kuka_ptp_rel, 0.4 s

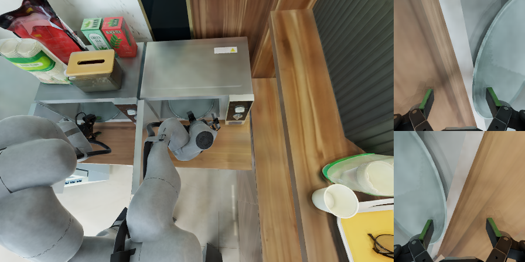R joints 61 54 -26 -89 83 157 12, 621 271 44, 33 47 -82, -45 -69 -57, 85. L joints 32 31 29 -126 -104 143 44, 331 724 42, 60 20 -78, 75 22 63, 84. Camera 366 -9 956, 24 25 -94, 55 -83 -8

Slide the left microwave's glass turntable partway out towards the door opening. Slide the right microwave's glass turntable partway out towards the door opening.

R: PTP_REL {A1 0.05, A2 -1.55, A3 0.63, A4 -2.25, A5 1.72, A6 0.64, A7 -2.30}
R: GRIP(84.8)
L: PTP_REL {A1 0.07, A2 -0.89, A3 0.29, A4 -1.49, A5 -0.05, A6 0.06, A7 0.62}
L: GRIP(83.6)
